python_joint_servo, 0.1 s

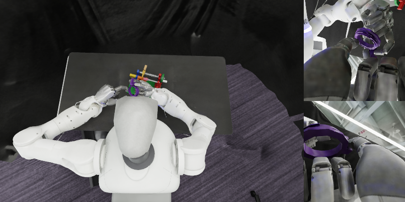R joints 39 -28 28 82 -2 37 5, 394 40 279, -21 54 82, -46 -79 40, 13, tips -35 -88 192, -34 -108 192, -17 -77 100, 3 -78 93, 23 -84 83. L joints 63 -78 -1 120 -85 -35 23, 342 83 254, 13 -90 -41, 83 -12 54, 21, tips -43 80 196, -41 109 196, -20 75 101, 1 77 96, 18 80 85. Camera -9 -42 1240, 30 -2 -95, -2 -100 1
right.servo_j([0.686, -0.489, 0.488, 1.433, -0.041, 0.644, 0.091])
right.gripper.move(0.013)
right.move_thumb(-0.035, -0.088, 0.192)
right.move_index(-0.034, -0.108, 0.192)
right.move_middle(-0.017, -0.077, 0.100)
right.move_ring(0.003, -0.078, 0.093)
right.move_little(0.023, -0.084, 0.083)
left.servo_j([1.102, -1.357, -0.023, 2.088, -1.479, -0.611, 0.406])
left.gripper.move(0.021)
left.move_thumb(-0.043, 0.080, 0.196)
left.move_index(-0.041, 0.109, 0.196)
left.move_middle(-0.020, 0.075, 0.101)
left.move_ring(0.001, 0.077, 0.096)
left.move_little(0.018, 0.080, 0.085)

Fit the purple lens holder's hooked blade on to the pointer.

right.servo_j([0.685, -0.487, 0.488, 1.439, -0.023, 0.636, 0.083])
right.gripper.move(0.000)
left.servo_j([1.105, -1.354, -0.022, 2.088, -1.490, -0.610, 0.412])
